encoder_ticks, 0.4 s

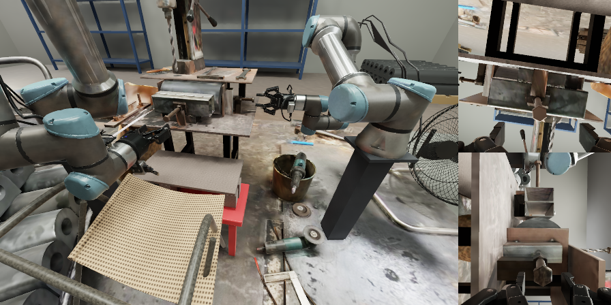R joints 91 -25 131 -285 -13 89, 335 -145 77, 21 98 0, -1 0 100, 46. L joints -69 -64 138 -74 -57 172, 38 258 78, 98 -21 0, 20 97 -14, 87. Camera -557 5 368, 83 -1 -56, -1 -100 0
3085,1759,3534,-1190,1899,3063,46,1267,1319,3623,1203,1404,4005,87

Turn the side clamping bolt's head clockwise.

3108,1757,3525,-1178,1875,3064,46,1267,1319,3623,1203,1404,4005,87
